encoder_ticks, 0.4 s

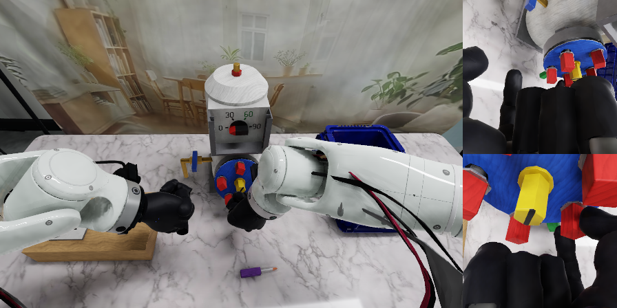R joints -17 -58 -9 -89 -151 -39 -43, 482 -67 110, 76 -27 -60, 30 -67 68, 15, tips -10 -145 193, -1 -160 185, -30 -138 95, -13 -136 83, 2 -128 80. L joints 18 -31 5 -113 120 -32 18, 437 124 179, 69 28 -66, 3 -93 -36, 29, tips -34 149 186, -23 175 182, -29 139 86, -18 136 76, 1 130 70. Camera 166 -11 624, 68 0 -73, 0 -100 0
1850,1392,1951,1034,325,1600,1562,15,-10,-145,193,-1,-160,185,-30,-138,95,-13,-136,83,2,-128,80,2248,1699,2107,758,3411,1689,2256,29,-34,149,186,-23,175,182,-29,139,86,-18,136,76,1,130,70

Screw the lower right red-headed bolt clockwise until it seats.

1740,1495,2046,1022,433,1760,1647,0,-10,-145,193,-1,-160,185,-30,-138,95,-13,-136,83,2,-128,80,2248,1699,2107,758,3411,1689,2256,32,-34,149,186,-23,175,182,-29,139,86,-18,136,76,1,130,70
